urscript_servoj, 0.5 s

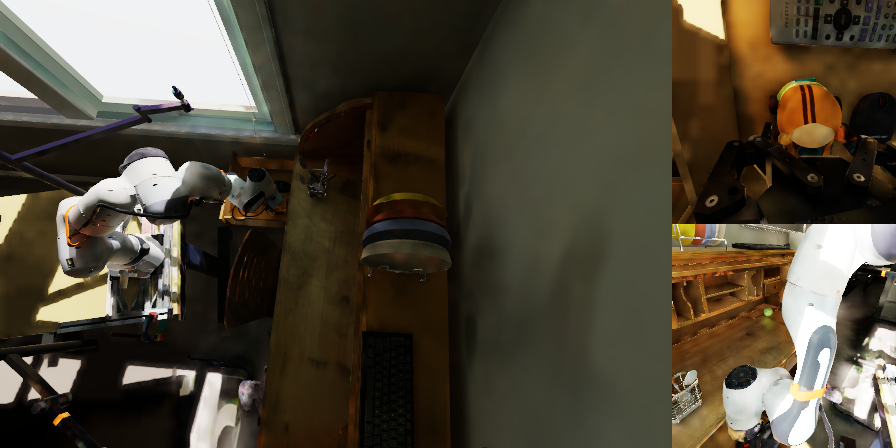R joints 11 52 9 -115 -27 166 53, 505 219 -123, 0 0 -100, 21 98 0, 82. Camera 739 -320 1270, 3 28 -96, 99 -13 0
servoj([0.1951, 0.9129, 0.1498, -2.0066, -0.4664, 2.9041, 0.9296])
rq_move(6)

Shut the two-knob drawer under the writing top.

servoj([0.1034, 0.6080, 0.2699, -2.2068, -0.4258, 2.7859, 0.9148])
rq_move(8)
